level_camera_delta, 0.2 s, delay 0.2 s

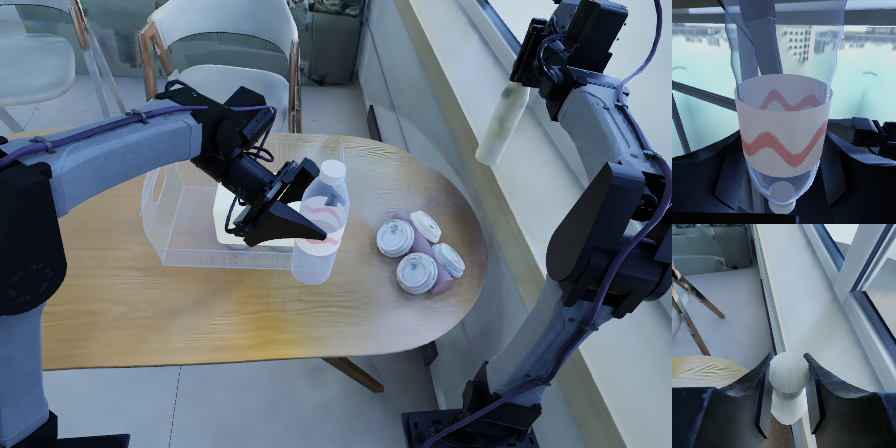R 395 348 711, 12 19 97, 99 -3 -11, 28. L 37 428 368, 84 38 -38, 40 2 91, 63. Camera 679, 9 76 64, 99 -12 0

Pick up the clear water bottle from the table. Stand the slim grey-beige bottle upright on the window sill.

R603501485517527500472 L501488497499501496459
